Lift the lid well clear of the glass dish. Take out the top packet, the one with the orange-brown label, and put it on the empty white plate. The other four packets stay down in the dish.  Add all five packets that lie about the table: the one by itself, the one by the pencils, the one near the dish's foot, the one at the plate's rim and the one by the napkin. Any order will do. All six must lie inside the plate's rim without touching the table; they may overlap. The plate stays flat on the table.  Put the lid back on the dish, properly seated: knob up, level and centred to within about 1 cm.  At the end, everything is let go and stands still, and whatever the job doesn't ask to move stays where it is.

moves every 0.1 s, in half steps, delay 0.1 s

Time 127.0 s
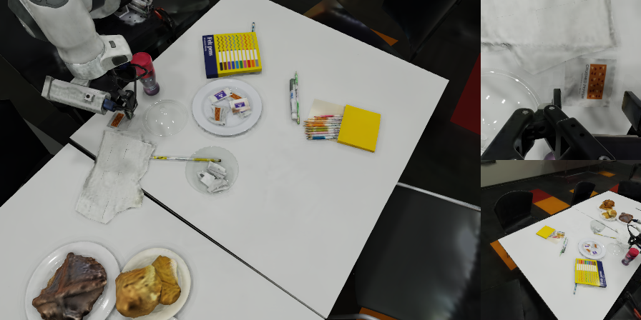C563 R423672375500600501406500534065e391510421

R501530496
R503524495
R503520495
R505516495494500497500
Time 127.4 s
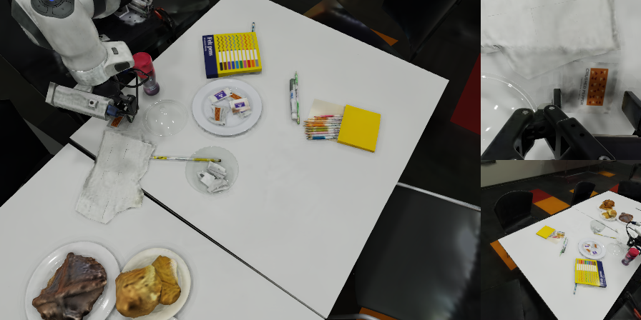C563 R422676375499600502406498533065e392513418

R505514495494500497500
R506510497494502497500
R506508497
R506506497
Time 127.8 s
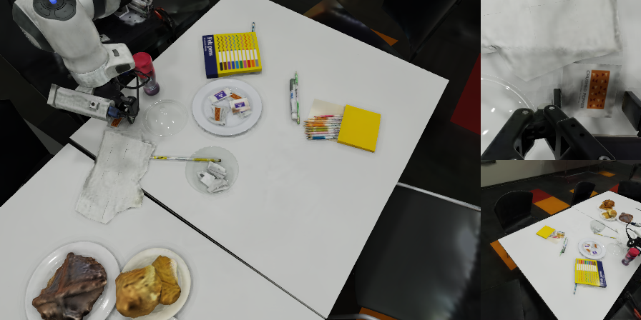C563 R422677375499600502405499533065e393514417

R505504495
R505504495
R505504495
R504504497
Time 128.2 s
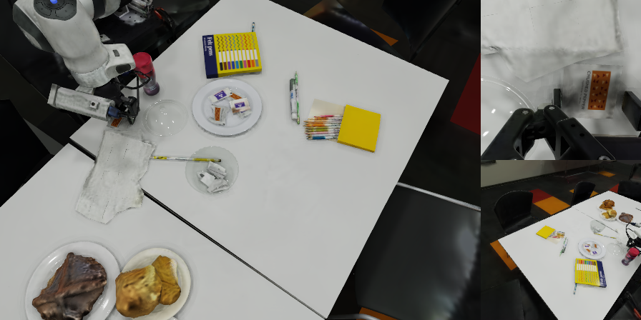C563 R422678375500600501406499533065e393514416

R504502499
hold
hold
hold
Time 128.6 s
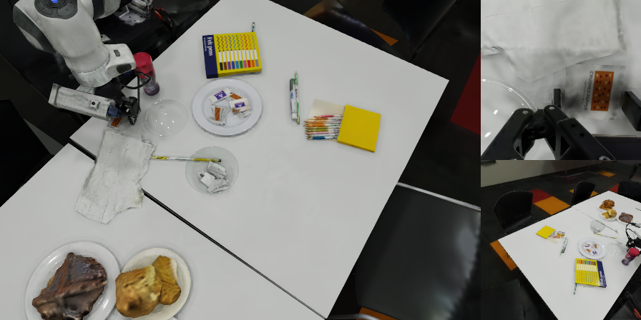C563 R423678375500600500406500534065e394515416

R498500498
R498502500
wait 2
R500502500502500500474
R502500500502500500474
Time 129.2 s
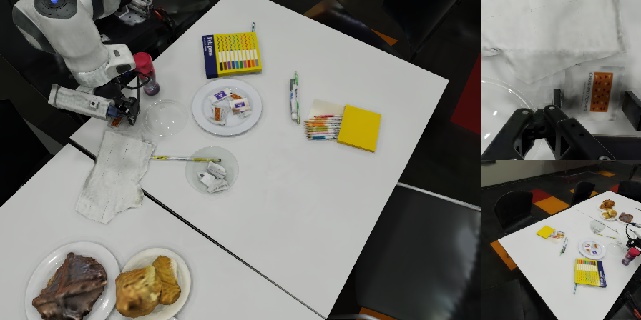C563 R422678375500600499406500534064e394515416

R502500500502498500476
R503504504502498500484
R503504504502498500485
R503504506502498500485
R503504506
R503504506
R503504506
R503504506
R503504506
R503504506
R503504506
R503504506
R501504508
R499502510
R498500514
R497498519
R495494521
R493490525
R494482527
R492472529
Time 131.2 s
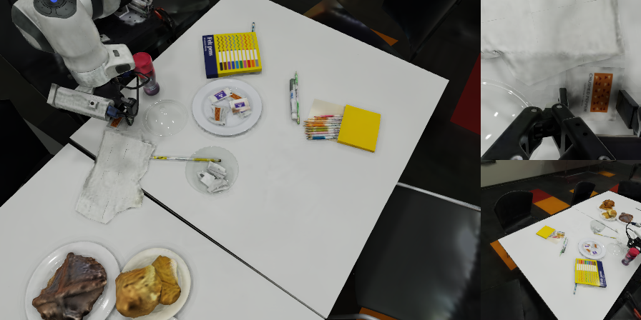C563 R422678374500600499406500534054e394514416

R492464527
R489456522
R484442516
R482432515
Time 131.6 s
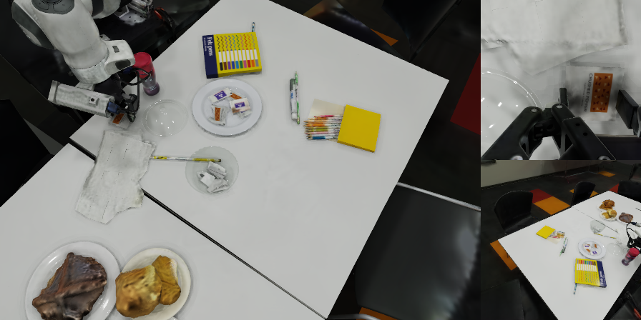C563 R424676376503600500406503534054e392513418

R478436515501498506490
R476442517501498508490
R474458520501498508490
R474470520501498508490
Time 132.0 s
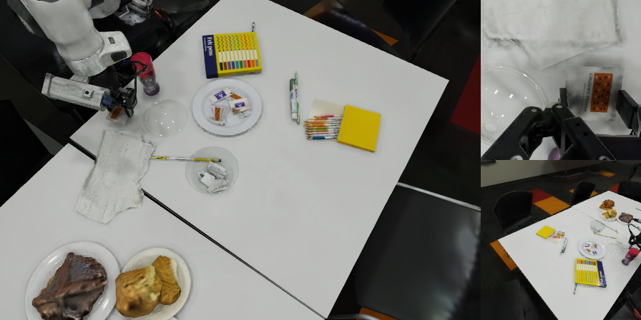C563 R424670375504600499406504534054e390509423

R476478519501498508490
R478482519501498508490
R480484517503498508490
R480484515501498506490
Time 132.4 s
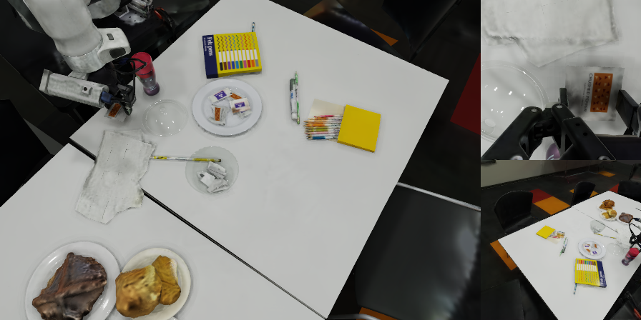C563 R424669376503600499406503534054e390508425

R482484513
R485486508
R491492505
R498496500
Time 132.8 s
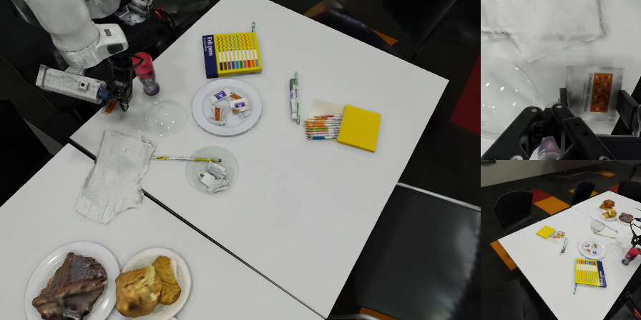C563 R421667378501600499406501533054e391506428

hold
R504504497
R504504497
R504504497
R504504497
R504504497
R504504497
R504504497
R504504497
R504492497
R506478497
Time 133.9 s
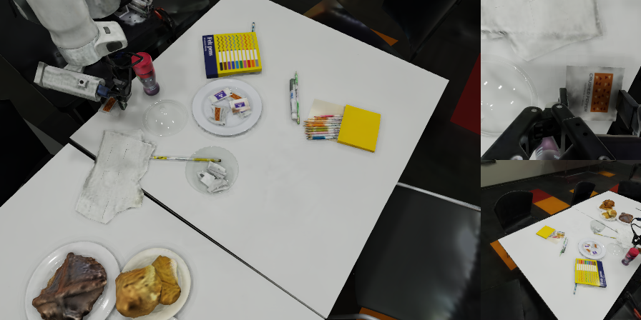C563 R421666378500600499406500533054e391505430

R520448497502502500490
R530420496500506502490
R568418493499520506490
R596430491495534511490
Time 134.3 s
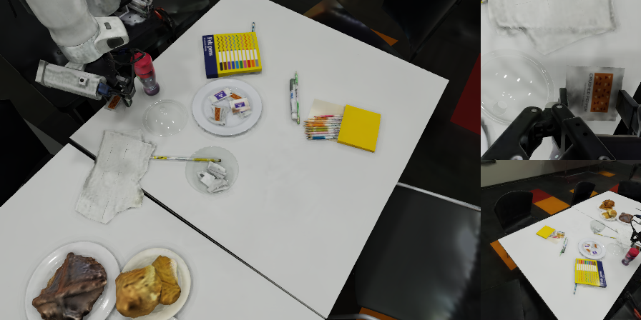C563 R427661377505600502407504537054e392503433

R629454496497548510490
R656474501497558508490
R671486509499564506490
R674494514499566504490
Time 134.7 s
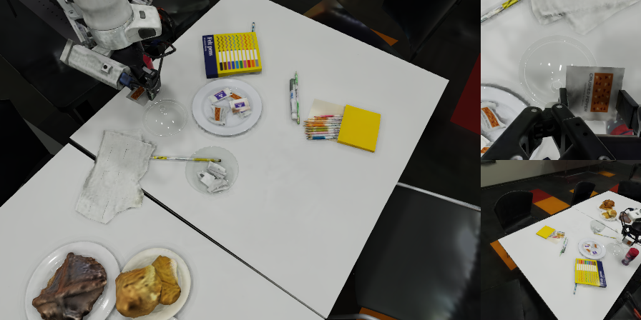C563 R446654378502600500417501556054e400501437

R671502525500568502490
R668506533500568502490
R655516541500566502490
R645524545501562504490
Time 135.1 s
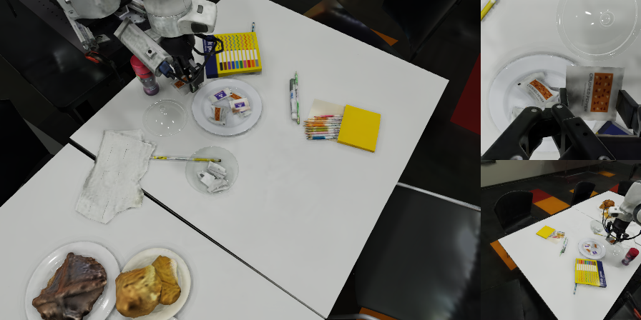C563 R473652385502600500439501579054e408504434

R614560535501548504490
R586594524499536504490
R551612507499524504490
R530618496498516502490
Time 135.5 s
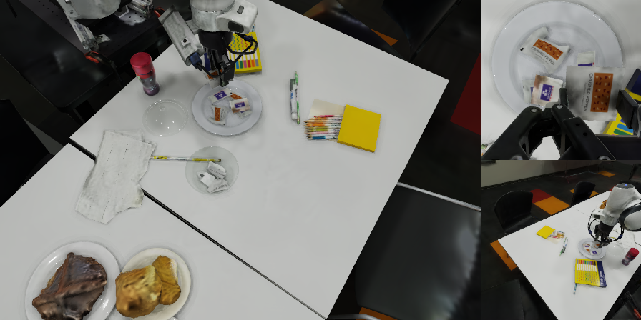C563 R490658393500600501458500591054e417510428

R518596487498508500490
R514570482498506498490
R512542482496504499514
R512520482494502499513
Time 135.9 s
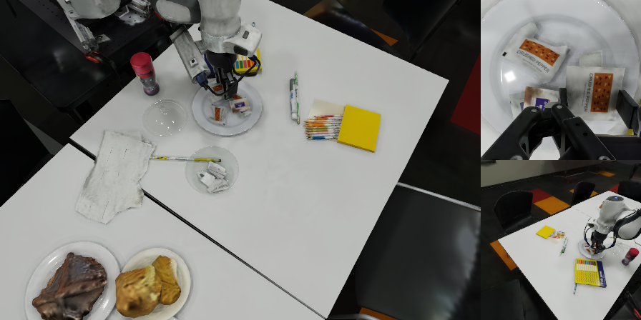C563 R491671393499600503462497592054e423518420

R510510486492502499513
R509506489492502499506
R507506491494502499500
R505506491494502499500
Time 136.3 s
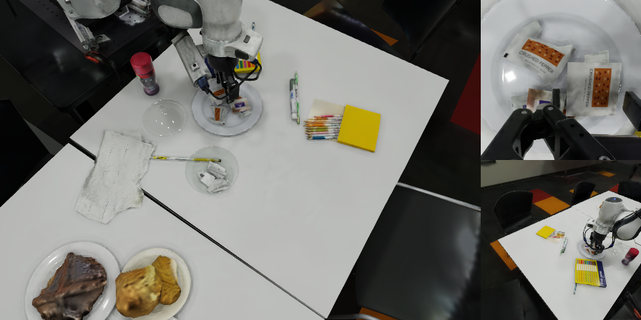C563 R492673393500600503462497593067e424519419

R505504491
R503504494
R502502498
hold
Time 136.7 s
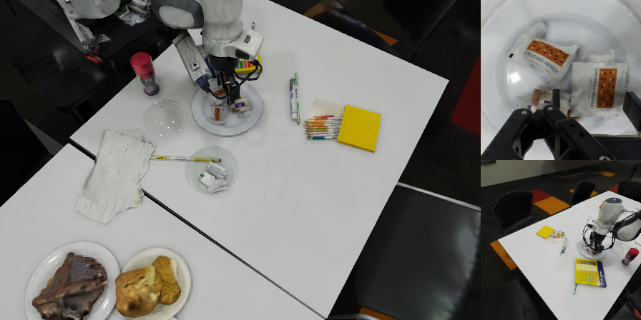C563 R492673392500600500463500593067e425519419

hold
R500490500
R500480500
R496448499
R490418497
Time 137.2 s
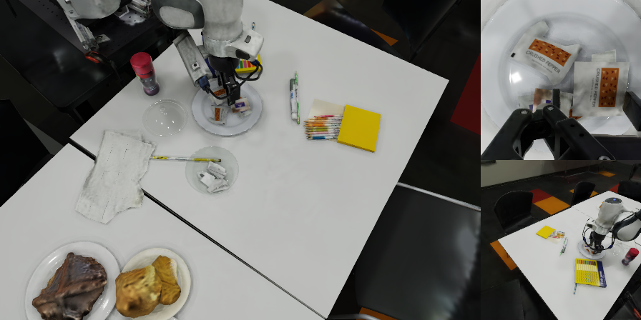C563 R493673391500600500463500593067e424519419

R460390489500510502500
R425374482501520504500
R381394474501544506475
R351420472501564508475
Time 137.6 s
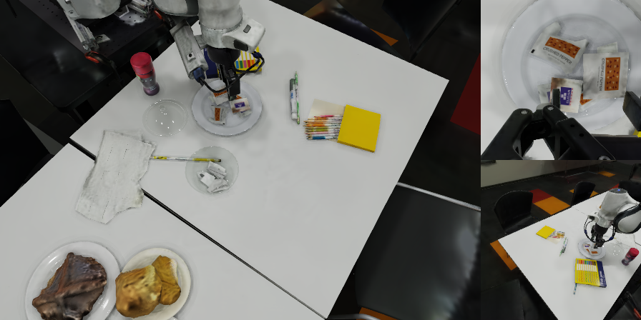C563 R493661387503600500471501596066e419514423

R333452473503578508478
R331472475503586508487
R339482474503586506500
R351486474503584504500
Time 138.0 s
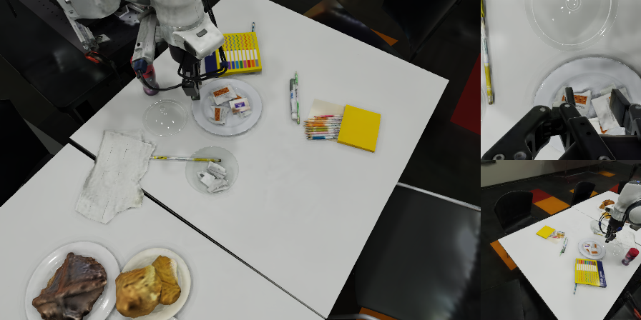C563 R472655379501600500509500600042e411506431

R382494482500568500500
R408502491500550500500
R440508504500530500500
R463512513500518500500
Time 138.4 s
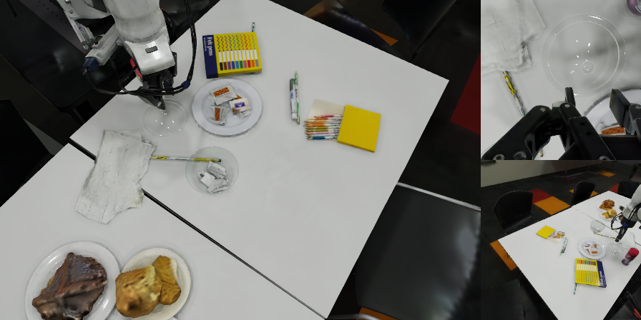C563 R456656373500600500540500591042e407504433

R480506515500508500500
R488504516
R490502516
R492500515
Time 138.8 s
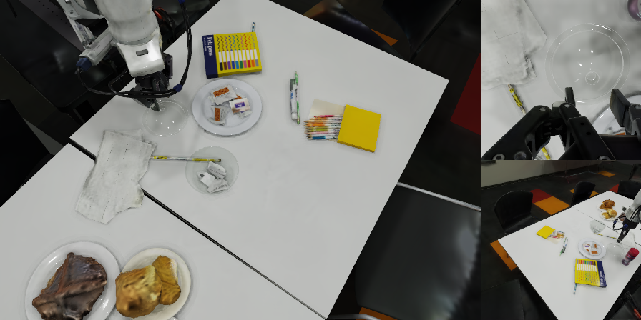C563 R453657373500600499545500589042e407504433

R492500513
R492500513
R492500513
R493498509
R495496505
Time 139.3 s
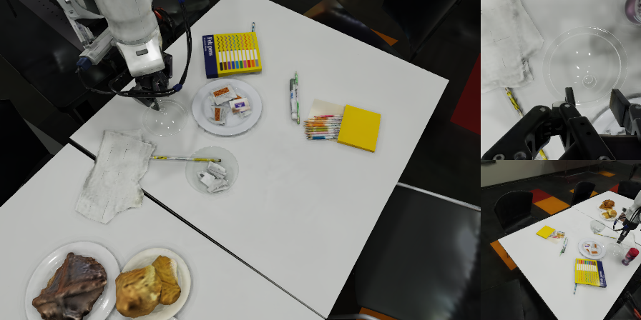C563 R453657374500600500545500589042e407504433

R496494501
R496492499
R498492498
R498494500
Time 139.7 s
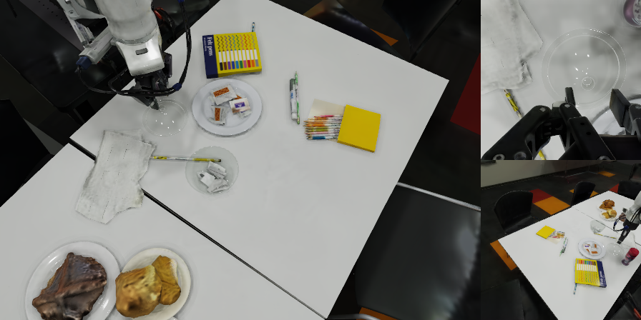C563 R452657374500600500545500589042e407504433

hold
hold
hold
hold
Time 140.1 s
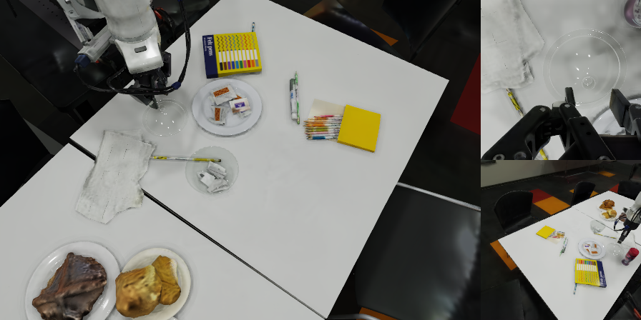C563 R452657374500600499545501589042e407504434

hold
R500514502
R500526502
R500546502
R502564500
R506566497
R508562497
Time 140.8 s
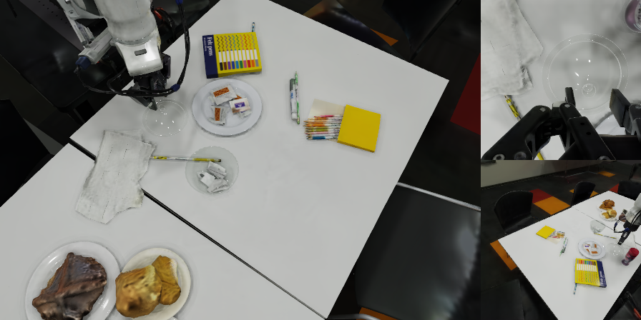C563 R451660375499600499546501589042e407505432

R509546495
R511532488
R512522486500500498460
R512516484500500500460
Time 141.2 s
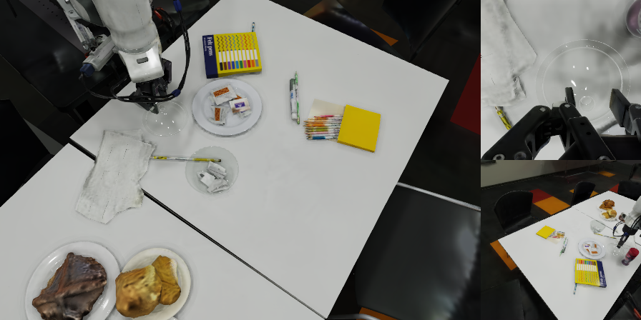C563 R450665377500600500546500589041e408507428

R510516486500498500461
R511516488500498500470
R507516491502498500479
R505516495502500500484
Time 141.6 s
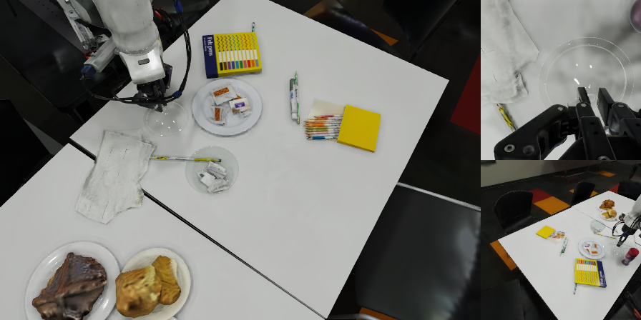C563 R451665375500600499546501589016e409508427

R502516500502500500484
R499516504502500500484
R497504508
R495492511
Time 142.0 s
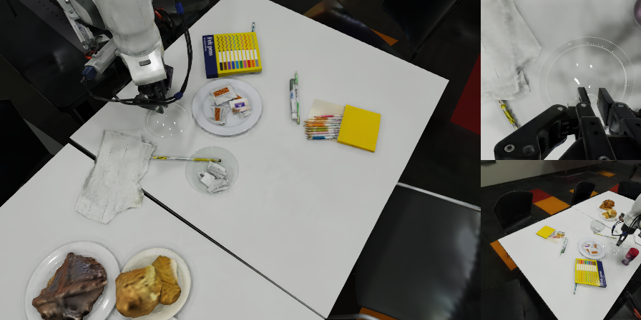C563 R452665374500600499546501589016e409508427

R495468511
R497444508
R495434507
R491430505
R485442506
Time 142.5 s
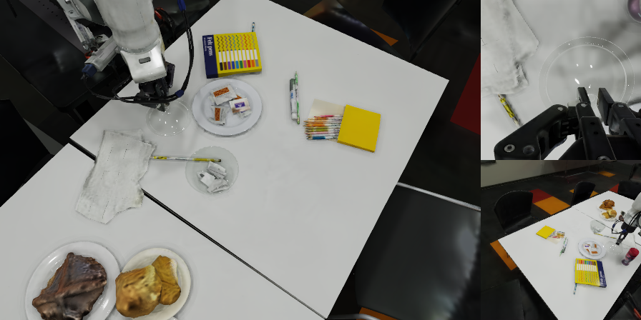C563 R453662374501600500547500588016e408507429

R483458510
R482472515
R482480517
R482482519
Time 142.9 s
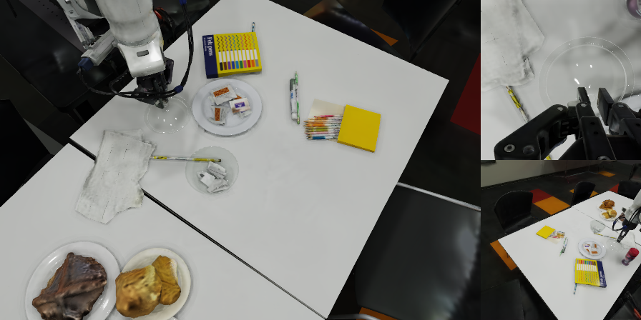C563 R454658373501600499547500588016e407505432

R486482514
R489484510
R495488505
R498494500
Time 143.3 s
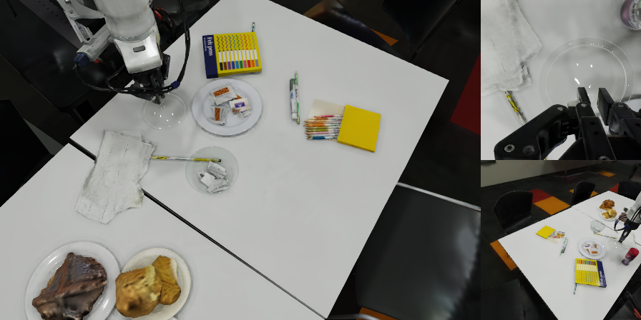C563 R452656375500600500546500589016e407503435

R502500498
R504504497
R504506497
R504506497
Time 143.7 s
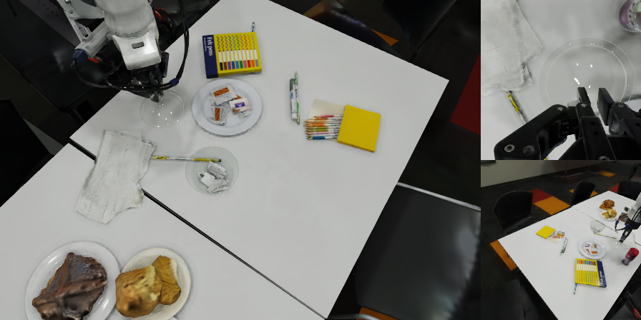C563 R451655376500600500546500589016e406503436

R504506497
R504506497
R504506497
R504506497
R504506497
R503504495
R503502495
R505500493
R503500494
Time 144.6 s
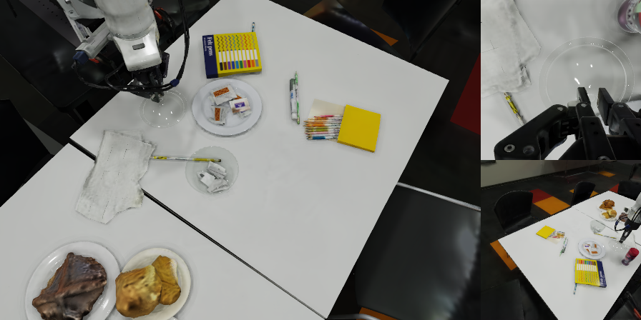C563 R451656376500600500546500589016e407503436

R501500496
hold
hold
R500486498
